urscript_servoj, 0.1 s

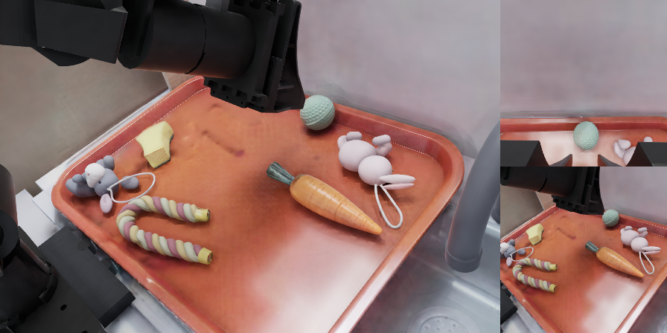R joints -19 72 26 9 -15 -11, 311 -68 73, 81 0 -59, 0 -100 0, 29. Camera 45 -373 347, 41 63 -66, 69 -69 -24
servoj([-0.3277, 1.2612, 0.4530, 0.1553, -0.2635, -0.2002])
rq_move(155)

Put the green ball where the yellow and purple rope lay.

servoj([-0.3158, 1.2692, 0.4574, 0.1616, -0.2615, -0.1986])
rq_move(42)
